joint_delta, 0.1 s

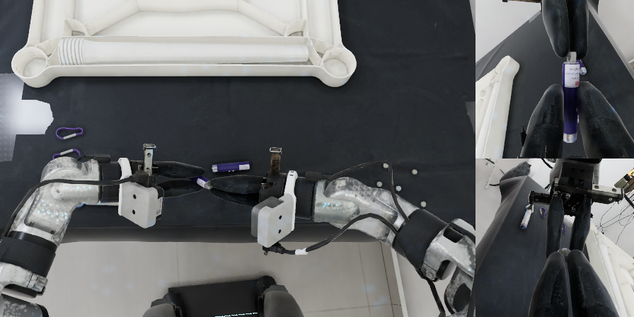R joints -57 -64 68 1 17 -34 11, 270 -10 125, 26 94 -21, 74 -6 67, 3. L joints -52 43 -34 26 -17 -37 -61, 287 22 111, 2 -93 -36, -81 20 -55, 12. Camera 149 -8 719, 26 -5 -96, -11 -99 3

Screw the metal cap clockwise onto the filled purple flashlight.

R545508499457565525449497 L500493500512497482495488
